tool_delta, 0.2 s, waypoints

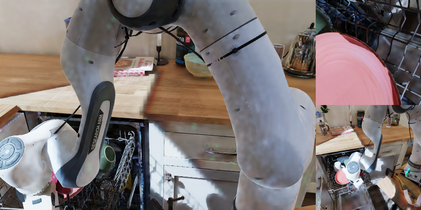R -297 627 573, 2 89 46, 34 42 -84, 5. Camera 459, 0 46 89, 100 0 0

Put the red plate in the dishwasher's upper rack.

R502501499500500500525
